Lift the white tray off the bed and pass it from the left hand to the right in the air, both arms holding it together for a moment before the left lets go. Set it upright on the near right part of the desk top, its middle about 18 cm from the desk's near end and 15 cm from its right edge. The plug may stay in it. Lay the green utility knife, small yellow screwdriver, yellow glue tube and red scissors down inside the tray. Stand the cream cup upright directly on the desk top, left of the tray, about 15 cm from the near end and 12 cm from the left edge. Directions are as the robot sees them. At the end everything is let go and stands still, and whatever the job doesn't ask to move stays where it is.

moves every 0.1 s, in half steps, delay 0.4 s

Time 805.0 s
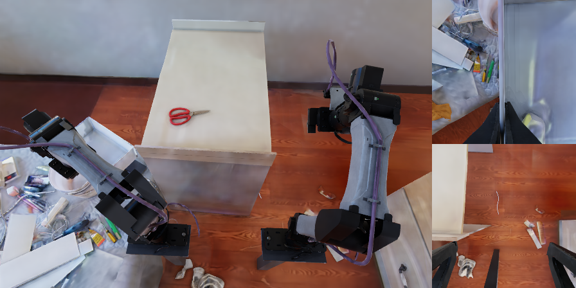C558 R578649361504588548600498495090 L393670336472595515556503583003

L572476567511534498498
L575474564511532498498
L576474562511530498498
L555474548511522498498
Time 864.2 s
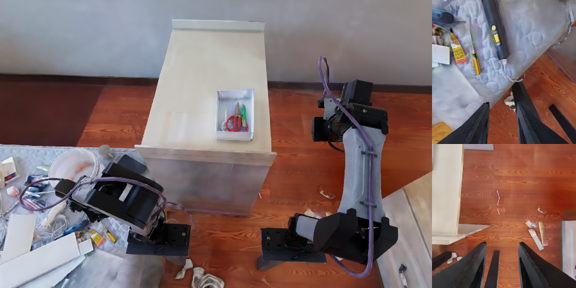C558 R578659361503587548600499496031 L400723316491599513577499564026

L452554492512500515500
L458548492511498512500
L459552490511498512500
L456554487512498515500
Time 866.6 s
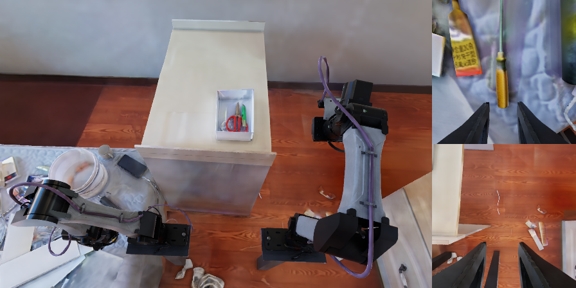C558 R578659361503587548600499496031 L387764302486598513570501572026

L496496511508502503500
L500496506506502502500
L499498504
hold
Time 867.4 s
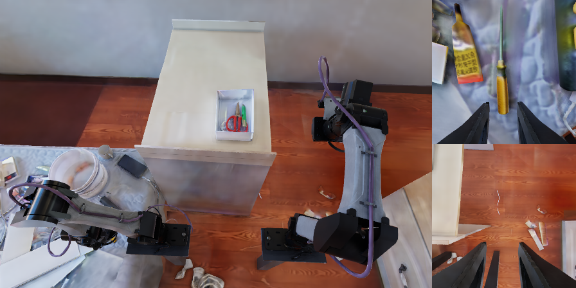C558 R578659361503587548600499496031 L385763304483597517570500571026

hold
hold
L499512497500496500500
L497524497500494500500
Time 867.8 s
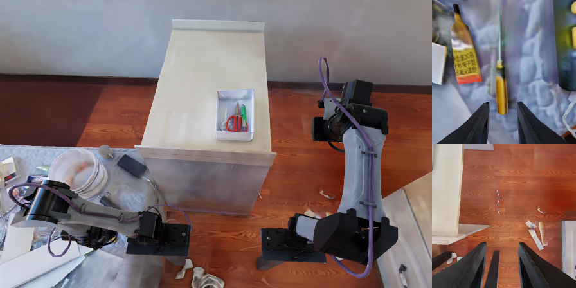C558 R578659361503587548600499496031 L386763304484597517570499571026

L497534497500494500500
L495536496
L488528498
L484522497499494504500
L486520497
L490520499
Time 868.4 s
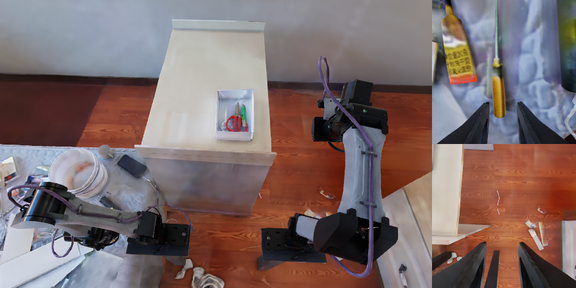C558 R578659361503587548600499496031 L387767304485597517570498571026

L492518497
L494516498
L494516498
L494514498
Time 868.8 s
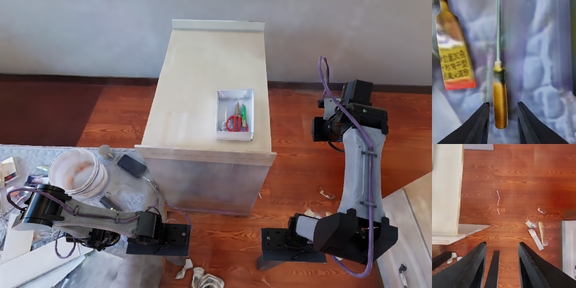C558 R578659361503587548600499496031 L386771304484597517570499572026

L496510499
L496506499
L496504499
L497504497
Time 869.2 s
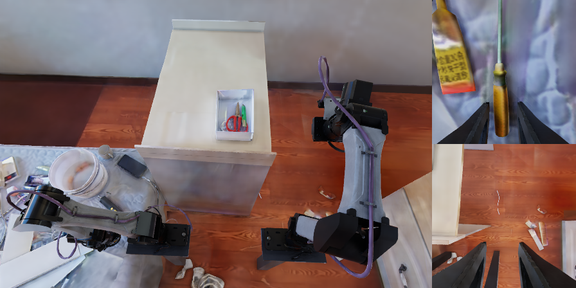C558 R578659361503587548600499496031 L386772304483597517569499572026

L496506499
L499506497
L501504498
L501502496
hold
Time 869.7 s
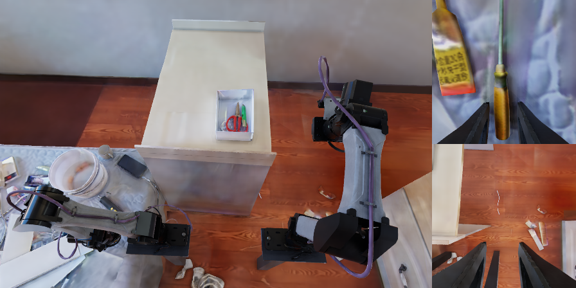C558 R578659361503587548600499496031 L385773304483597517569500572026

L501500498500500500473
L503500499500502500473
L500500500500502500487
L502500501500502500487
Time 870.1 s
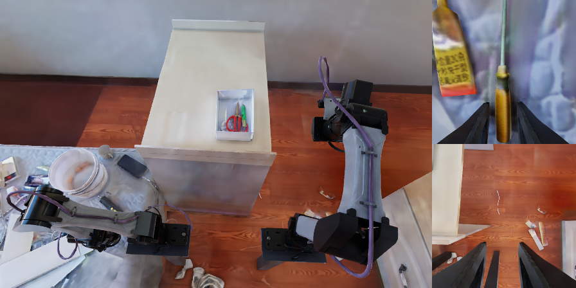C558 R578659361503587548600499496031 L385773304483597516568500573026

L502500501500500500487
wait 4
L504488499
L504474499
L502444501
L496416501
L490396503501502503490
L500396506
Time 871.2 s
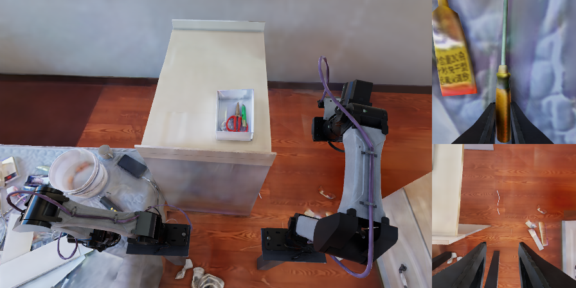C558 R578659361503587548600499496031 L386773304483597516568499573013

L516400514499506496490
L537406521499508491490
L548410531499510489490
L552412535500512487490
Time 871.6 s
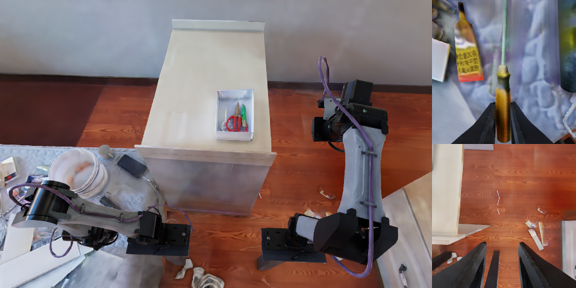C558 R578659361503587548600499496031 L384759304479597516568502573013

L555412538500510487490
L557412538500510487490
L559410537498510487490
L558410535498510489490
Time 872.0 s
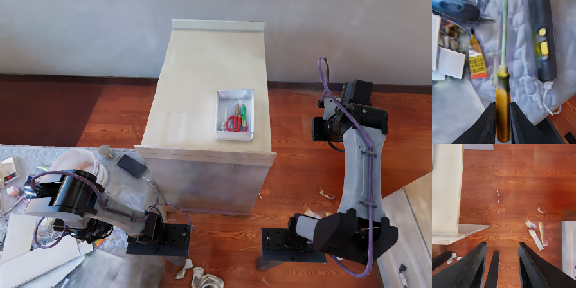C558 R578659361503587548600499496031 L386743308479596518573503568013

L554406535498510489490
L548400538499508491490
L548392540499508491490
L550388538496510492490
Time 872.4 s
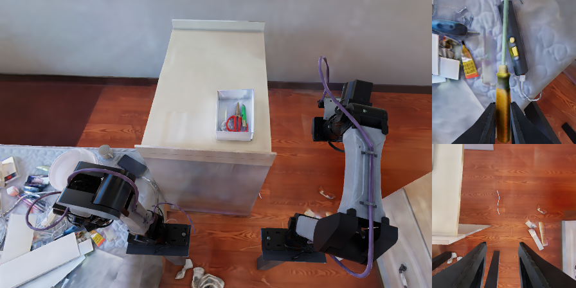C558 R578659361503587548600499496031 L393729316482596519579502562013

L554380540496510492490
L559376539496510492490
L562374540496510492490
L565374539496510492490
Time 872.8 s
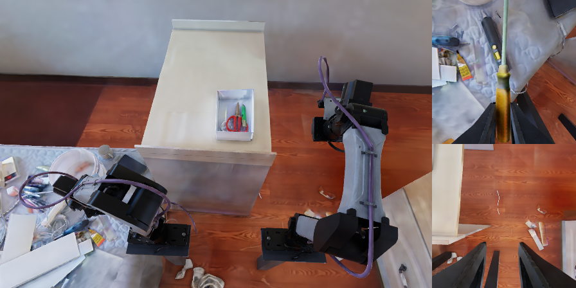C558 R578659361503587548600499496031 L398713324484596521584502554013

L572380542496510492490
L579386542496510494490
L587402542496508494490
L590416541498506495490
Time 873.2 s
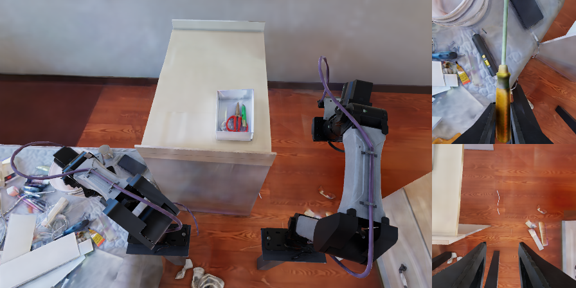C558 R578659361503587548600499496031 L405694334487596523590501544013

L583440535498502495490
L576454532497500497490
L555464523499496497490
L554468527502496501490
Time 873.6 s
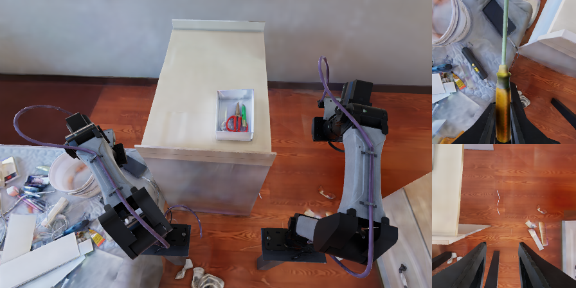C558 R578659361503587548600499496031 L418678345492596525595500532013

L557472530504496501490
L553474531506496502490
L555476536506498500490
L556478540508496501490
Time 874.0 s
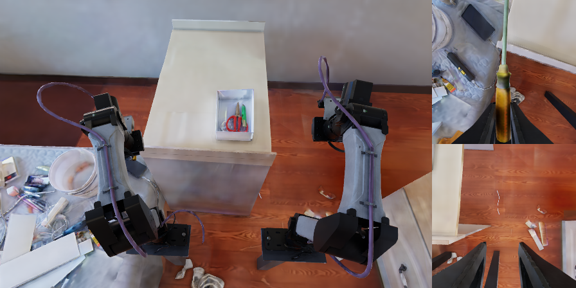C558 R578659361503587548600499496031 L430673352496597524596498526013

L559478543509498503490
L564478547512500502490
L563476551512498502490
L563474557515498501490
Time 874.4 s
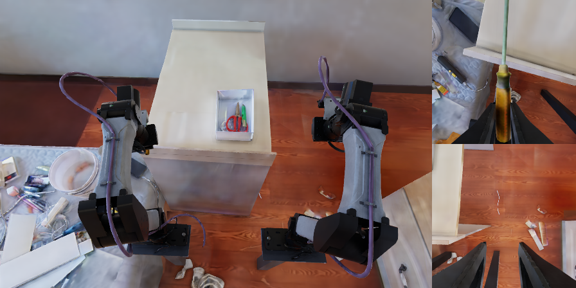C558 R578659361503587548600499496031 L441673357497597523598498522013

L543476546515496501490
L544476545515496501490
L550474547515498501490
L563474555515500501490
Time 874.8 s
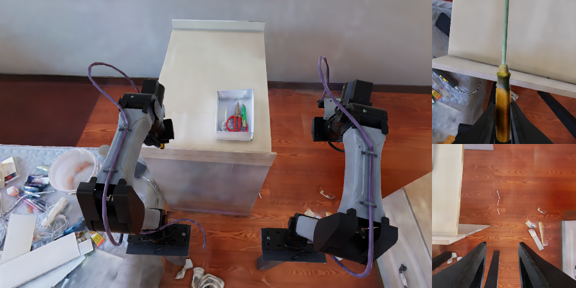C558 R578659361503587548600499496031 L454673363499597523599498516013

L550476545513500500490
L548476546513498498490
L552474547513500498490
L563474555513502498490
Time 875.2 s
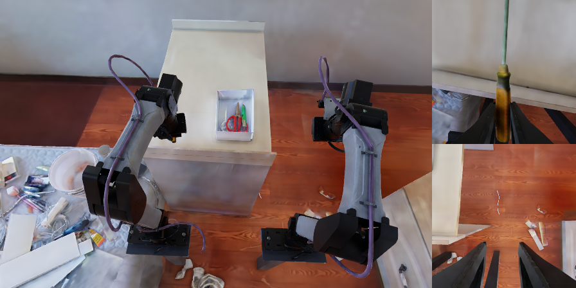C558 R578659361503587548600499496031 L464673370499597525599497513013

L551478543513502500490
L550478545513502500490
L552474545513502498490
L565474556513504498490
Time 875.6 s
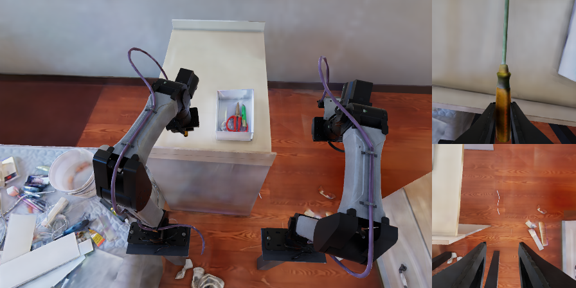C558 R578659361503587548600499496031 L473673376501596526599497510013

L549478542511502499490
L552478541511502499490
L553476543511502499490
L565474552511504498490
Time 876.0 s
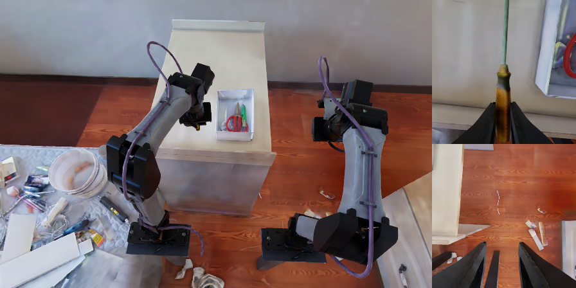C558 R578659361503587548600499496031 L483672382503596529600496505013

L569480551509504499490
L570482547507506498490
L551482536506504500490
L548482533506504500490
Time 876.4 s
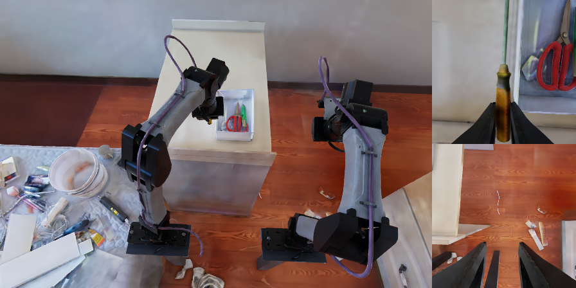C558 R578659361503587548600499496031 L494672390505595531600494501013

L548482531506504502490
L552498535503504503490
L550518532499504504490
L526546517493502508490
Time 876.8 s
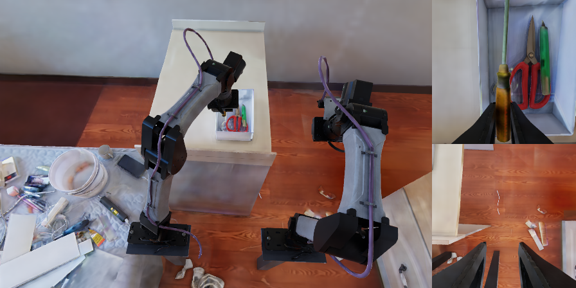C558 R578659361503587548600499496031 L505672397508594533600493497013

L506554506490500511490
L496550499490500509490
L494528500494500506490
L492528499496500507490
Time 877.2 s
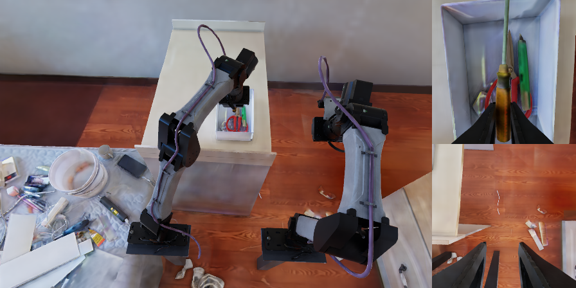C558 R578659361503587548600499496031 L515676403509594532600493493013

L494526500496500507490
L496528499496500505490
L495526502496500505490
L495524502
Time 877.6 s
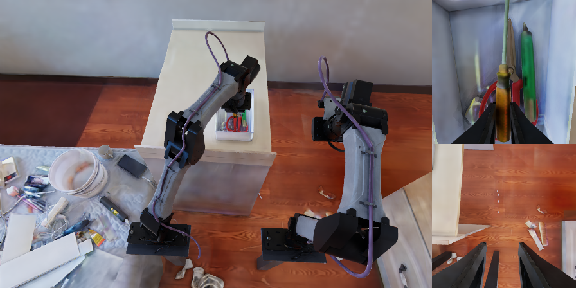C558 R578659361503587548600499496031 L515683402505596527600497493013

L499520504499500504490
L497516503
L499516504499500504490
L497516503
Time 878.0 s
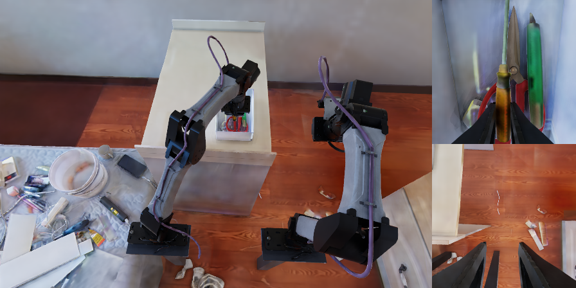C558 R578659361503587548600499496031 L514688402503597524600499493013

L497510503499500504514
L497502503499500502510
L497500503501500503508
L497498503
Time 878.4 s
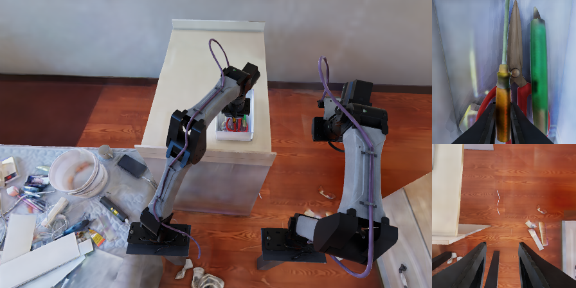C558 R578659361503587548600499496031 L514691402502597522600500493013

L497498503
L497498503
L497498503
L497498503
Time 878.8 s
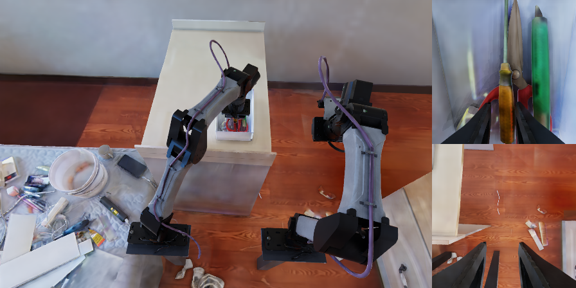C558 R578659361503587548600499496031 L515691402502597522600500493023

L497498503
L497498503
L497498503
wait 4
L500452500508500494500
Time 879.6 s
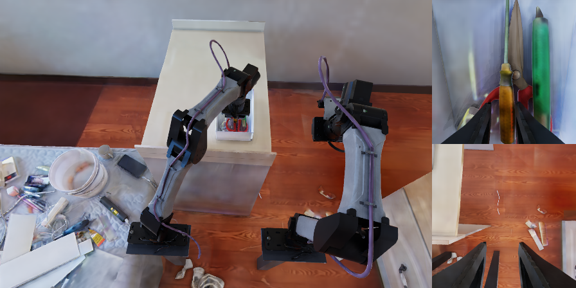C558 R578659361503587548600499496031 L514691402501597523600501493023

L501406503514500490500
L486376491520498486500
L471362480522494484500
L445396458514490490500
L433424456509488492500
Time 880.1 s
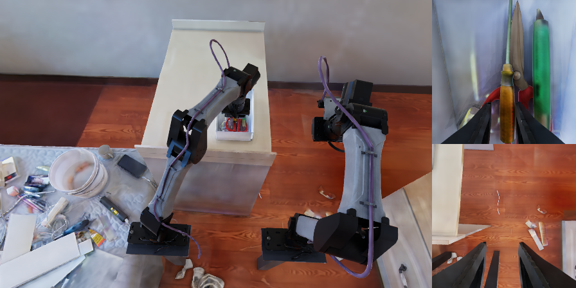C558 R578659361503587548600499496031 L514689403501597525600500493023

L423458453504486495500
L424476455502484494500
L447480469504486493500
L449474470507486492500
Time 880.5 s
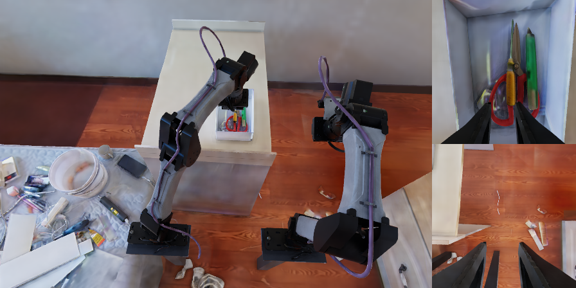C558 R578659361503587548600499496031 L508673399504595532600497495023

L446472467510486491500
L436476459507484492500
L430472457507484492505
L429472459507484492505
